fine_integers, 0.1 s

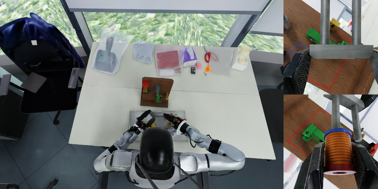R 242 -68 175, 64 70 -32, -22 57 79, 29. L 251 13 138, 73 -67 11, -31 -47 -83, 64. Camera -33 51 1038, 41 2 -91, 4 -100 -1
24204,-6766,17456,1706,20890,11884,2877,25109,1337,13825,-12903,15102,-21926,6406

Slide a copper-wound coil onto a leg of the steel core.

24397,-6727,17286,1728,20933,12042,1481,25131,1321,13841,-12899,15111,-21930,4960
